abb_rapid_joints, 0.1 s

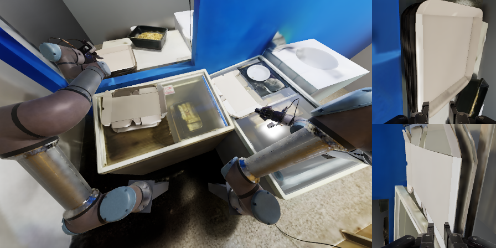R joints 33 -55 109 -119 -26 155, 591 -537 47, 66 65 -39, -30 -25 -92, 16. L joints 109 -47 62 -155 -108 87, 857 654 286, 79 -6 -61, 61 27 75, 30. Camera 99 15 749, 46 2 -89, 2 -100 -1
T_ROB_R: MoveAbsJ [32.8,-54.7,109.1,-119.2,-25.7,154.9], vmax, fine, tool0;
T_ROB_R: g_MoveTo 16.0;
T_ROB_L: MoveAbsJ [109.2,-47.0,62.4,-155.1,-108.1,87.2], vmax, fine, tool0;
T_ROB_L: g_MoveTo 29.5;

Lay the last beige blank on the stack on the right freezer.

T_ROB_R: MoveAbsJ [35.5,-63.1,109.0,-112.3,-29.0,154.5], vmax, fine, tool0;
T_ROB_R: g_MoveTo 26.2;
T_ROB_L: g_MoveTo 29.7;
